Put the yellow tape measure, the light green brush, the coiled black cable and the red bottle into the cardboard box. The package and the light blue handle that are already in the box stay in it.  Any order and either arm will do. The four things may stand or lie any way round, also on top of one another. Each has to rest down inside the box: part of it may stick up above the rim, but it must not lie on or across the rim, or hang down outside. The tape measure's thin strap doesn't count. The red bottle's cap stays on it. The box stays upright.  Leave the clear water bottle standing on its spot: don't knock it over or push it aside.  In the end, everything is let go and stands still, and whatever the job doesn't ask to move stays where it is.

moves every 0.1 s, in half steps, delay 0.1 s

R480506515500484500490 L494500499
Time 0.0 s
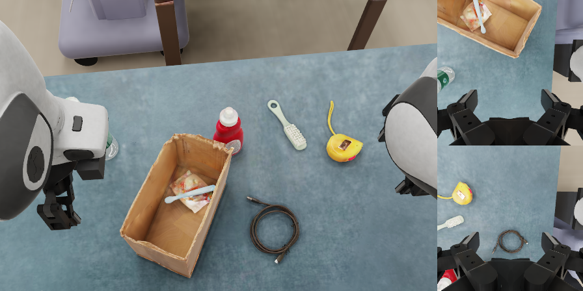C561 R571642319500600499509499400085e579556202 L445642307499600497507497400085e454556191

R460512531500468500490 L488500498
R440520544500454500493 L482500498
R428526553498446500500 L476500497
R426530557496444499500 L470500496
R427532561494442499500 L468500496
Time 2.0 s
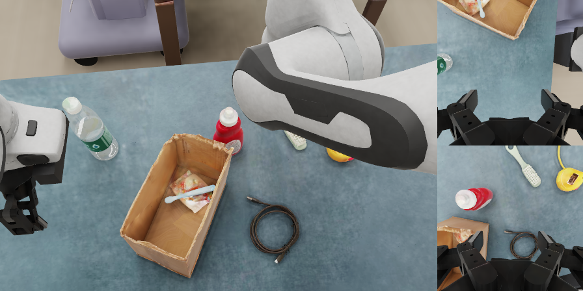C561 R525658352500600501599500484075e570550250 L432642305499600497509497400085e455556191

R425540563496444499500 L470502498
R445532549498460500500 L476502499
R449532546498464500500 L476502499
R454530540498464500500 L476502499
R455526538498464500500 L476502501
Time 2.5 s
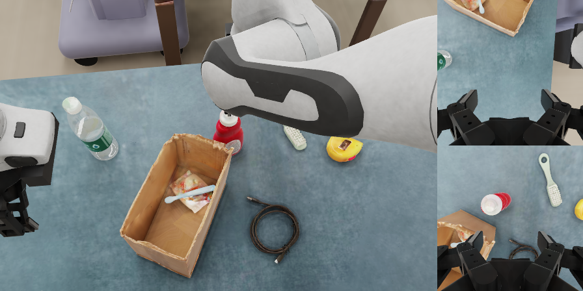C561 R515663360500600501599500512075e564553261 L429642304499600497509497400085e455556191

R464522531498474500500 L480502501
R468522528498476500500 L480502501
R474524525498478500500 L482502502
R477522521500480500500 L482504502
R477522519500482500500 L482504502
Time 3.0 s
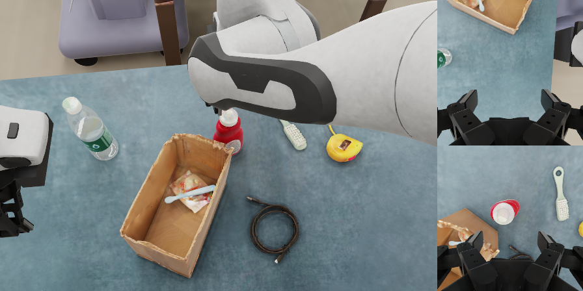C561 R510666363500600500597500526075e561555266 L428642304499600497509497400085e455556191

R477522519500484500500 L482504502
R479520519500484500500 L482504502
R479520519500484500500 L482504502
R483518518500486500500 L484504502
R486514514500490498500 L486504502
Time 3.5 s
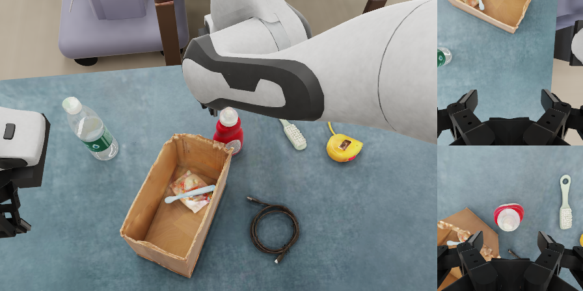C561 R508668365499600500594501534075e560557269 L427642304499600497509497400085e455556191

R490512513500492498500 L486504502
R492508511 L486504502
R493508509 L488504502
R495506509 L492504503
R495506507 L496502503
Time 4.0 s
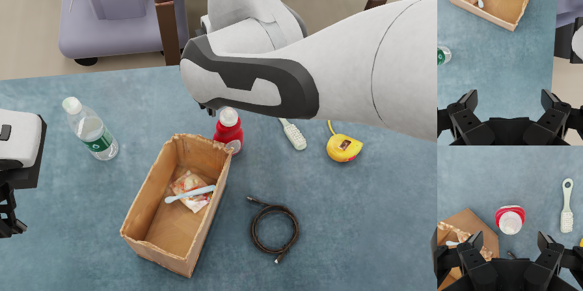C561 R507669366500600500593500536075e559557270 L425642304499600497508497400085e455556191

R497506506
R499504504
hold
hold
hold
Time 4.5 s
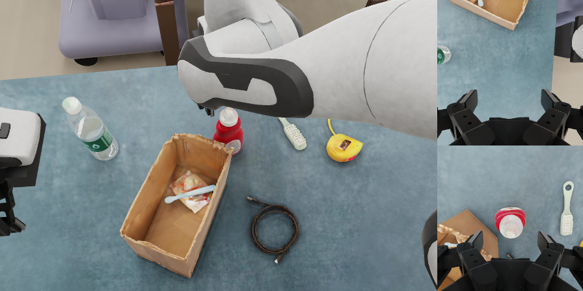C561 R506670367500600500593500537075e559558272 L425642304499600496507496400085e455555192

hold
hold
R502498498
R502498498
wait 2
R503526496500510500500
R501548496500518500500
R501566496500522500500
R501558496500518500500
R500554498500512500500
R500546500500508500500
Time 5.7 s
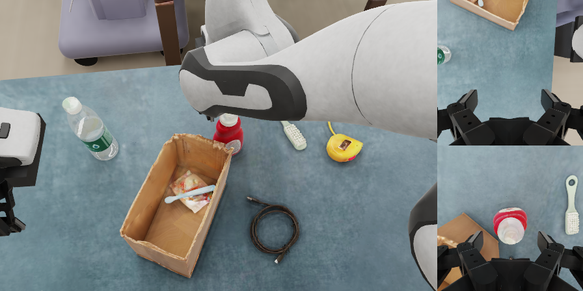C561 R507678367500600499595500530075e558560274 L425642304499600496507496400085e454555192

R500540500502506500500
R500536500502506500500
R500532498502506500500
R502530498502506500500
R502528498502506500500
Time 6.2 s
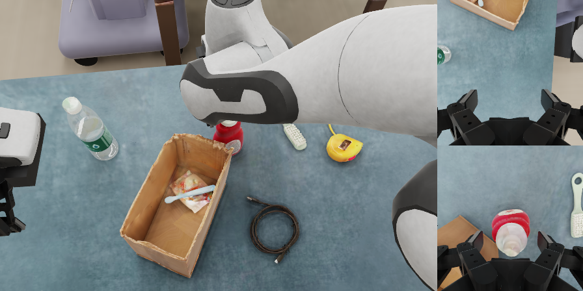C561 R506683367500600499595500530075e556562277 L425642304499600496507497400085e455556192

R502528498
R502526498
R502520498
R502514498
R502510498
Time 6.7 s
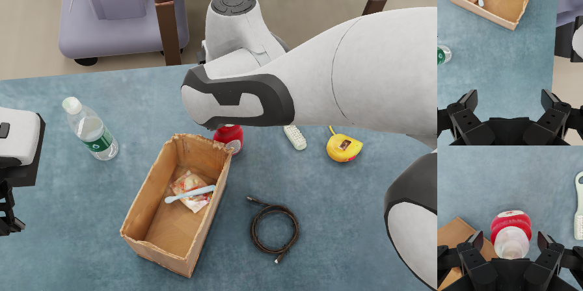C561 R506686367500600499596500529075e556563278 L425642305499600497507497400085e455556192

R502508498
R502508498502504500460
R503506496502502500460
R502504498502500500460
R502500498500500500460
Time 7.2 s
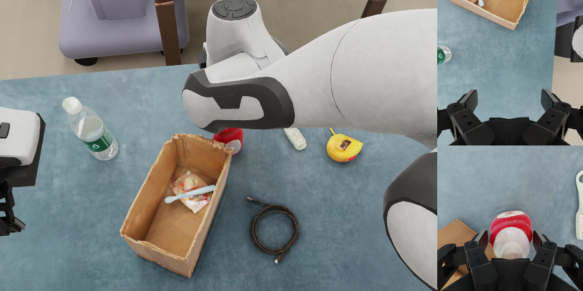C561 R506687367500600500596500528057e556563278 L425642304499600497507497400085e455556192

R502500498500500500460
R502500498500500500460
R502500498500500500460
hold
R502452498500506500490
R501402496500510500490
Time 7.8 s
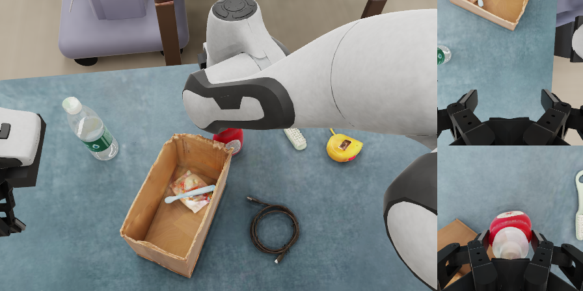C561 R506687367500600500596500527057e556562277 L425642304499600497507497400085e455556192

R499354494500518500490
R495316489498524500490
R493348489498518500490
R486348482498520500490
R483352474496522501490
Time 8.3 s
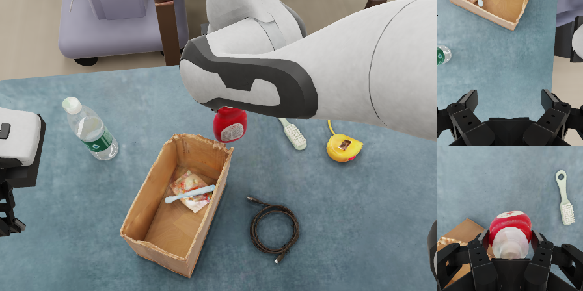C561 R507664367500600502599500515057e560557268 L425642304499600497507497400085e455556192

R473346458496526501490
R463336445496528501490
R453364427496524501490
R447398412496522503490
R446432406496518503490
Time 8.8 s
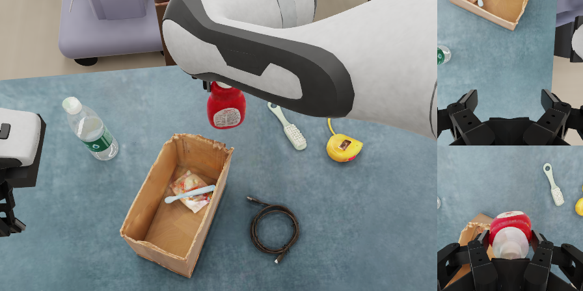C561 R503641359501600502600499499057e563552258 L425642304499600496507497400085e455556192

R447468402494518503490
R451490399494518503490
R454500395494518503490
R454504395496518503490
R451504397497518506490
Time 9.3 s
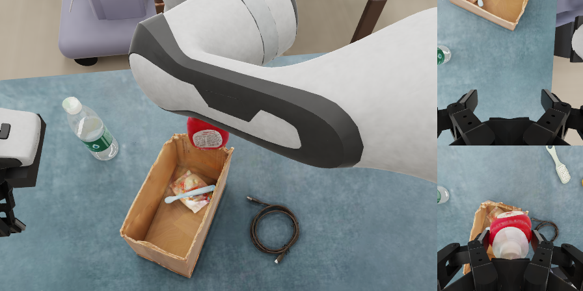C561 R494641343502600501599498487057e565550251 L425642304499600496507497400085e455556192

R451504401499518506490
R451502401499518506490
R451500401499518506490
R450498403499518506490
R449490400499518508490
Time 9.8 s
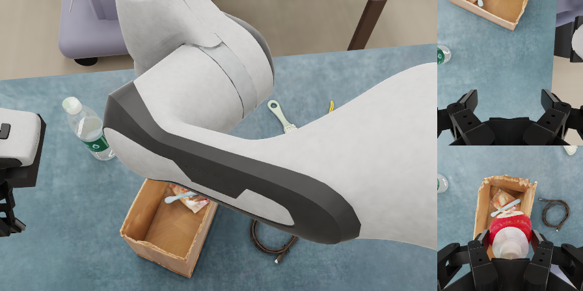C561 R485645327503600501597498476056e566549245 L425642304499600496507497400085e455556192

R452486407499518508490
R457480416499516506490
R463478426499514506490
R463462426497522506490
R460446422497530506490
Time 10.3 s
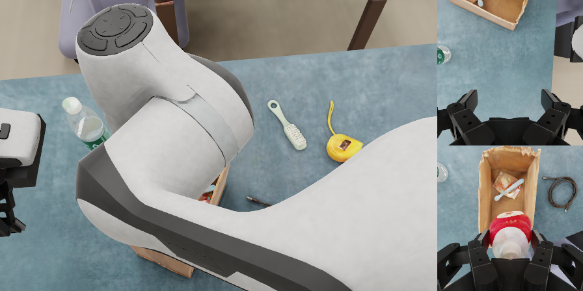C561 R478645313502600501594499466056e567549240 L425642304499600496507497400085e455556192

R470450439497524506490
R482458453496514503490
R492468471496506501490
R497478479494504501490
R496482481494502501490
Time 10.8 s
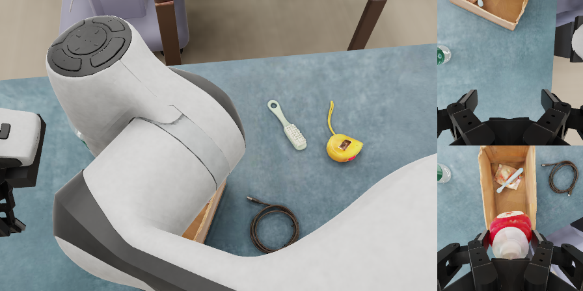C561 R475641308500600503590501457056e568549236 L425642304499600496507497400085e455556192

R496482481494500501490
R496482485
R495482489
R497486496
R496492499
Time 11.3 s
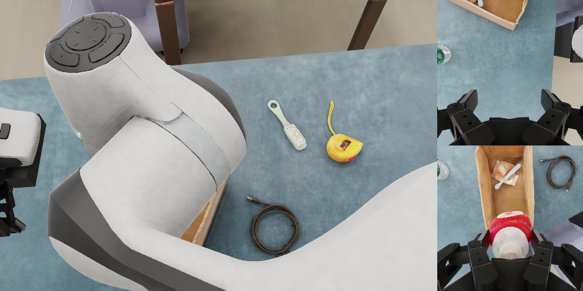C561 R475639305500600501590501456056e569548235 L425642304499600496507497400085e455556192

R499498504
R499504504
R499504504
R499504504
R498504502
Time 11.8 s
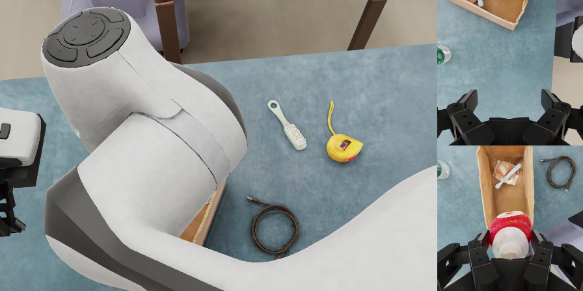C561 R475638305499600501590501456056e569548235 L425642304499600496507497400085e455556192

R498504502
R498504500
R498504500
hold
hold
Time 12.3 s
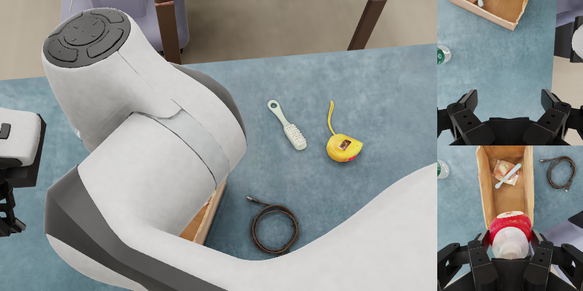C561 R475639305500600500590500457056e569548236 L425642304499600496507497400085e455556192

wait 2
R496528503
R494558503
R493570505
R497590504
R502598502
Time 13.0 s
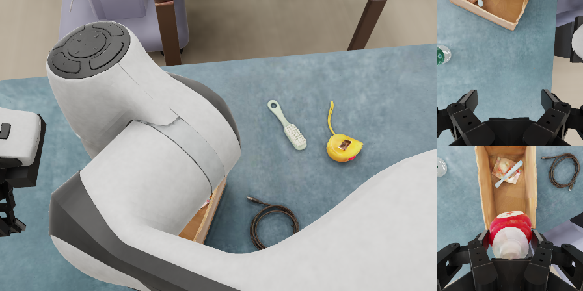C561 R473646305500600499590500457056e566549238 L425642304499600496507497400085e455556192

R504588501
R504590499
R504592499
R504582501506502499490
R506588501506502499490
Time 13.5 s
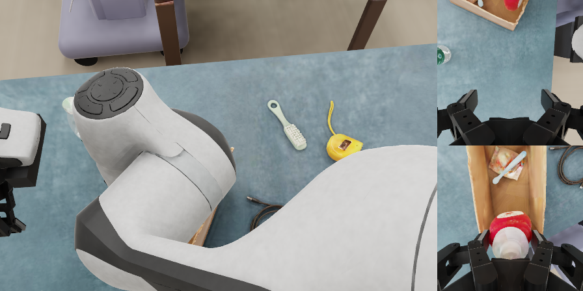C561 R473663305499600497590500457056e562550244 L425642304499600496507497400085e455556192

R506586501508502499490
R506582501508502499490
R506560501508502499490
R506550501506502499490
R506542503508502499490
